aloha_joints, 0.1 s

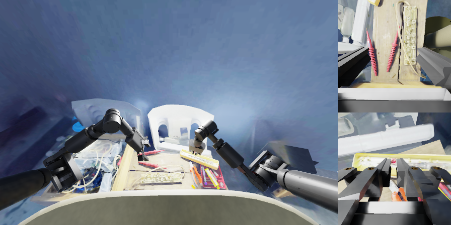R joints -54 89 52 -78 8 97 57, 546 -195 75, 27 -12 -96, -37 -93 1, 9. L joints -129 -84 145 -100 -46 97 22, 478 126 194, 1 -34 -94, -100 -1 -1, 78. Torso joints 194. Base. Camera 115 -2 818, 78 -1 -63, -1 -100 0
[-2.254, -1.466, 2.538, -1.752, -0.809, 1.690, 0.380, 1.00, -0.943, 1.556, 0.903, -1.356, 0.133, 1.698, 1.000, 0.12, 0.194, 0.000, 0.000, 0.000]

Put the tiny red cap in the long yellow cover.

[-2.254, -1.466, 2.538, -1.752, -0.809, 1.690, 0.380, 1.00, -0.946, 1.557, 0.903, -1.350, 0.130, 1.685, 1.001, 0.05, 0.194, 0.000, 0.000, 0.000]
